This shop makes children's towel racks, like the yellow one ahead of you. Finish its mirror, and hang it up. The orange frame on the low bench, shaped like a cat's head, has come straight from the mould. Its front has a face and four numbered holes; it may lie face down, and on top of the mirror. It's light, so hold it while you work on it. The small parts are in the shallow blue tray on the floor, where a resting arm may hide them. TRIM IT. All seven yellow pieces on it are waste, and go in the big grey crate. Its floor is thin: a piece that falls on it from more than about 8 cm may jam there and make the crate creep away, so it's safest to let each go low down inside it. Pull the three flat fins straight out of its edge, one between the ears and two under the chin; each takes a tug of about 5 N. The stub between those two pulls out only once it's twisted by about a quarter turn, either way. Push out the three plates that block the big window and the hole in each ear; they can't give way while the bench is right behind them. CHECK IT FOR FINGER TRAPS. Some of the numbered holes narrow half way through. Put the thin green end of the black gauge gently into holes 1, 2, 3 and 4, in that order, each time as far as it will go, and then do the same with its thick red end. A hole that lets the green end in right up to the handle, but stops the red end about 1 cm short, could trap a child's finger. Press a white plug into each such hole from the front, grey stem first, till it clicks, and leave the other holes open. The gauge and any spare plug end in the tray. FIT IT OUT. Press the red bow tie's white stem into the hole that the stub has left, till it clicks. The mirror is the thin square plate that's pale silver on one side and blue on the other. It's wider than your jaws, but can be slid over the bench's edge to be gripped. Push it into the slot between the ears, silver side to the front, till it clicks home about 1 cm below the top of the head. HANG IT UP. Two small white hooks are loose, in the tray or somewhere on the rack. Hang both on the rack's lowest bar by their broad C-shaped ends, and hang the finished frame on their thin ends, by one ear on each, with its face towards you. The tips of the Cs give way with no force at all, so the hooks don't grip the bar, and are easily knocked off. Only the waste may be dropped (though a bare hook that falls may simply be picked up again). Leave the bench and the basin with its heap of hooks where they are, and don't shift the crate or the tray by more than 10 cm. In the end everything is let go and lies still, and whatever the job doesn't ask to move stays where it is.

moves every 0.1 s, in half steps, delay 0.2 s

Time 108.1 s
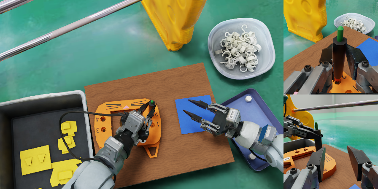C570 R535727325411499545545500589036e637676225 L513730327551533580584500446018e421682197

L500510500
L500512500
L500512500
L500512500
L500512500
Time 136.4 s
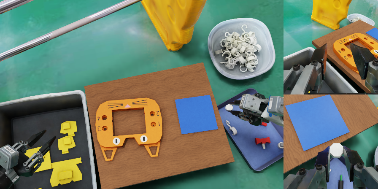C570 R564742327446578531525480595021e657639248 L441716299556531577583483447035e392626181

R356494501489490506490
R356496501485490501490
R360496504484490499490e419576587
R360498502484488500490e413558598
R389506502488488499490
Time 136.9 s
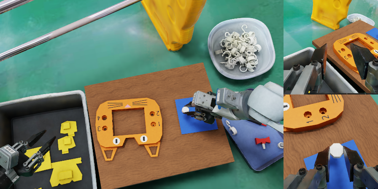C570 R529743326443580517519493598021e642665256 L441716299556531577583483447035e392626181

R416516502490492498490
R458518503494496499490
R483514504
R501510504e502492511
Re504492511
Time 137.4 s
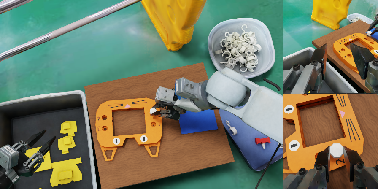C570 R511746325442581507513501599021e628673269 L441716299556531577583483447035e392626181

hold
hold
hold
R499504504
R497508503
R498514502
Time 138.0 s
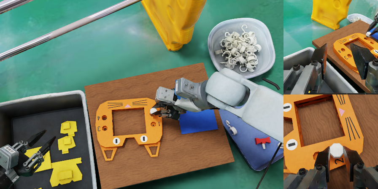C570 R511747326442581507512500599021e628673270 L441716299556531577583483447035e392626181

R498514502
R500510500e502492511
R500512498e504490511
R502512500
R502512500
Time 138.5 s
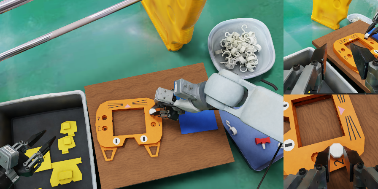C570 R510749326442581507512500599021e628673271 L441716299556531577583483447035e392626181

R500510500
R502510500
R502510500e502490511
R502510500e503488513
R504510501
